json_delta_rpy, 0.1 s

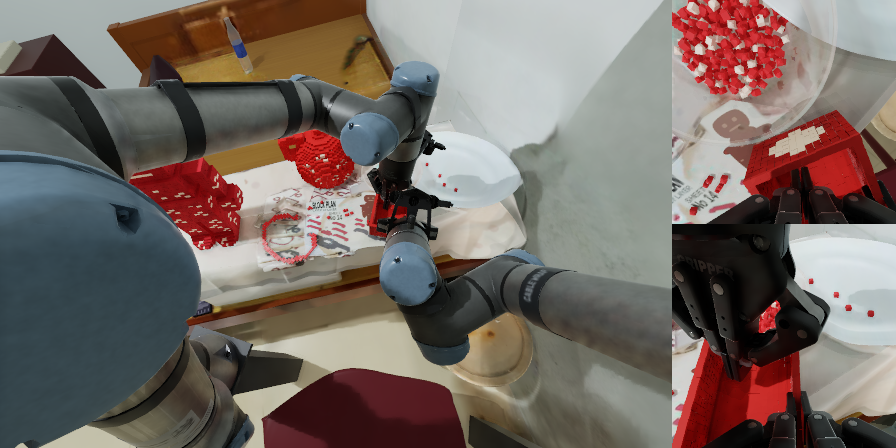R 442 24 69, 68 4 -74, 4 -100 -2, 7. L 480 77 69, -18 8 -98, -39 -92 0, 5. Camera 121 27 654, 42 25 -88, 27 -95 -14

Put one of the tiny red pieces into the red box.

{"right": {"grip": 0.00}, "left": {"position": {"x": 0.0, "y": 0.1, "z": 0.7}, "grip": 0.24}}
